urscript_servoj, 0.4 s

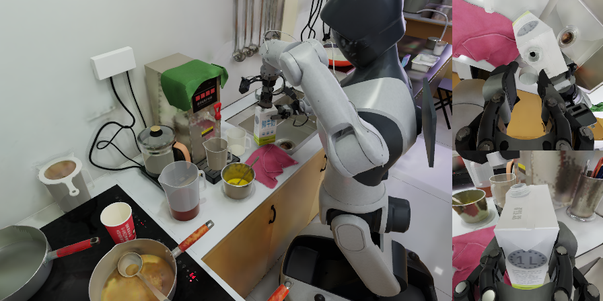R joints -119 -46 105 -118 -51 -36 -8, 368 -226 173, 70 71 0, 71 -70 -1, 54. L joints -52 -111 37 -65 -121 56 -28, 376 -176 257, 8 -15 -99, 22 -96 16, 24. Camera 82 933 925, 31 -70 -64, -92 -40 0
servoj([-2.0713, -0.7952, 1.8292, -2.0547, -0.8909, -0.6240, -0.1361]) # right
rq_move(140) # right
servoj([-0.9104, -1.9454, 0.6507, -1.1326, -2.1148, 0.9739, -0.4963]) # left
rq_move(205) # left

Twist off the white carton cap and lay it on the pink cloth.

servoj([-1.6938, -0.7545, 1.6244, -1.8367, -0.8167, -0.6060, -0.0466]) # right
rq_move(226) # right
servoj([-0.9707, -1.9164, 0.6661, -1.2455, -1.6662, 0.7272, -0.8770]) # left
rq_move(255) # left
